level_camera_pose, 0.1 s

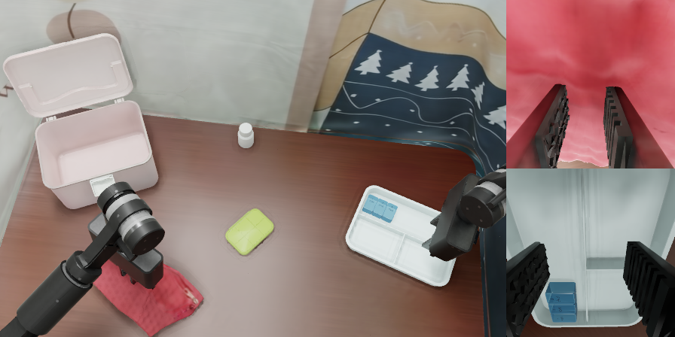R 354 971 355, -12 99 6, -44 0 -90, 46. L -237 1004 285, -11 98 -13, 80 1 -60, 20. Camera 1045, 0 89 46, 100 0 0
R589743339488599506456500410046 L441751321489598487580501440020

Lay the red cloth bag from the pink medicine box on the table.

R588743339488599506456500410045 L441751321489598486581501441050
